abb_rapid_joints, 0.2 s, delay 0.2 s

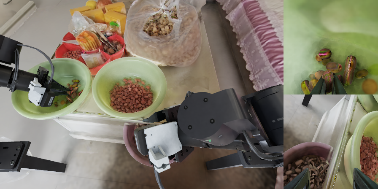R joints 90 81 42 -7 13 -29, 37 -46 100, 23 68 -70, 85 21 48, 50. L joints -23 75 24 -9 34 98, 200 234 36, 16 -68 -72, -71 42 -56, 10. Camera -68 -20 437, 53 -2 -85, -2 -100 1
T_ROB_R: MoveAbsJ [90.2,81.3,42.4,-7.2,13.5,-28.7], vmax, fine, tool0;
T_ROB_R: g_MoveTo 49.9;
T_ROB_L: MoveAbsJ [-22.8,74.7,23.6,-9.1,34.2,97.7], vmax, fine, tool0;
T_ROB_L: g_MoveTo 10.0;

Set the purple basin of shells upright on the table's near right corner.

T_ROB_R: MoveAbsJ [103.6,86.4,44.7,-21.9,32.5,-15.9], vmax, fine, tool0;
T_ROB_R: g_MoveTo 50.1;
T_ROB_L: MoveAbsJ [-22.1,72.0,25.3,-14.3,35.1,98.5], vmax, fine, tool0;
T_ROB_L: g_MoveTo 34.0;
